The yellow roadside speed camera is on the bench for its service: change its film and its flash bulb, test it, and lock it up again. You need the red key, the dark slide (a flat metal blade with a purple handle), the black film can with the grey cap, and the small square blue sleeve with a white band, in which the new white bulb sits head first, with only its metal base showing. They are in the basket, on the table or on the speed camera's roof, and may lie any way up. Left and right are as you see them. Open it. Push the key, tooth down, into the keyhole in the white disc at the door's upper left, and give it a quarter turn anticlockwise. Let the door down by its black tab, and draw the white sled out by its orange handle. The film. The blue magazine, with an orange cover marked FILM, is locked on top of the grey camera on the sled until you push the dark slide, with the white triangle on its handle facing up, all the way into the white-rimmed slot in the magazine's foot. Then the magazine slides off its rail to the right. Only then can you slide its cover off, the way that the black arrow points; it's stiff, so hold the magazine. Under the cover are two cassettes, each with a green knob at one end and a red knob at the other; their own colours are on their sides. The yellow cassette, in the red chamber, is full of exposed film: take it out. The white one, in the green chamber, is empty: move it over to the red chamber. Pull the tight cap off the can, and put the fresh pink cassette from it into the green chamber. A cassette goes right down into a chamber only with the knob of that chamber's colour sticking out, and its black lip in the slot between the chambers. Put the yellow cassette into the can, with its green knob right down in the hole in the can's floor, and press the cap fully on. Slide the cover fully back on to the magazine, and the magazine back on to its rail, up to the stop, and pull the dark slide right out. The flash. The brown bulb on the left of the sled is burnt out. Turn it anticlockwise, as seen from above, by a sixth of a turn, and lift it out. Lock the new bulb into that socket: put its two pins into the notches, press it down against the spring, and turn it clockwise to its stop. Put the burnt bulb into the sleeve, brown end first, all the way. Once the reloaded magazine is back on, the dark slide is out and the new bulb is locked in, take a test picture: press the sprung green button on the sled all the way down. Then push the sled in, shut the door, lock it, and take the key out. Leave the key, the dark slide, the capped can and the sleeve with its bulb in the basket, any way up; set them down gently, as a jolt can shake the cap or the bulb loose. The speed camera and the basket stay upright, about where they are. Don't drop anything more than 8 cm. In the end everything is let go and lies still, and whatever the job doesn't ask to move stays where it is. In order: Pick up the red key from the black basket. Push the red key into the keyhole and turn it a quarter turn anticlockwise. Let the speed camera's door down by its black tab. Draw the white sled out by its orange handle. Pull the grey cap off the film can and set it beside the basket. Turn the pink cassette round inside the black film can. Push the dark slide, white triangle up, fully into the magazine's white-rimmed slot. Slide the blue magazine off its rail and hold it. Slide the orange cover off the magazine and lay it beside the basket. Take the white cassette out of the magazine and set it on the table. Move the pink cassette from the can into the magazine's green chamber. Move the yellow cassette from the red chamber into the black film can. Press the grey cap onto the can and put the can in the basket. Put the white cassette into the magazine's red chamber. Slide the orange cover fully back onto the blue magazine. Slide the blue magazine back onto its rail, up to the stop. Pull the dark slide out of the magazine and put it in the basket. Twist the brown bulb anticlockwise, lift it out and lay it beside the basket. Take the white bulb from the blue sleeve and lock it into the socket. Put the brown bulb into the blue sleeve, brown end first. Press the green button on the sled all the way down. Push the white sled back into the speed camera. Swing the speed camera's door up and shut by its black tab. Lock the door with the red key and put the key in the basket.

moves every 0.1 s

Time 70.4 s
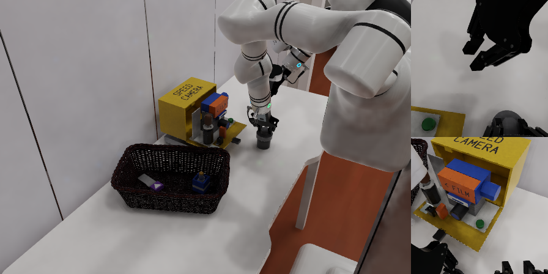C535 R545653522443582502501499600023e606537541 L550667498522587544590499457028e522551431

L500500501500500500474
L500500501500500500474
hold
hold
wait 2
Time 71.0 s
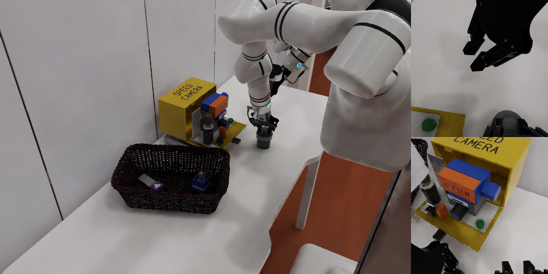C535 R545653522443582502501499600023e607537541 L549667498522587544590499457028e522550431

R501503495498492501539 L500487500
R501506489496484501539 L500474500
R506509490497484501527 L493473490502502501490
R507509489498486501508 L488479477502504501490
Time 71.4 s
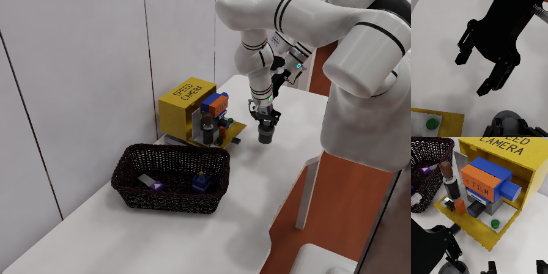C535 R544654518442580487481502598061e616542542 L550659494523587544589499454028e520544428

R508509490498489500500 L487487474501504501490
R507510486497489501500 L485493476501502501490
R508513482497488503500 L486500471500503500490
R512515483497490501500 L488503472
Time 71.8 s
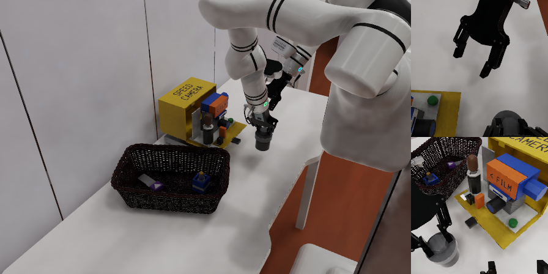C535 R545657513442578475464503593061e630555541 L546657483526587543586500449028e512541421

R512517475496489502500 L491512484500501500490
R508516469496486506500 L495522492500502500490
R511519464494486507500 L499517495
R509516467494488507500 L503506497
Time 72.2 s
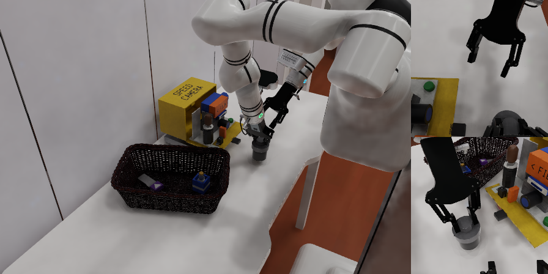C535 R549664503442572461445502584061e639571534 L544663479526587542585499448028e509546418

R505510477495493504500
R503507481496493504500
R501506484497491506500
R503506483496492505500
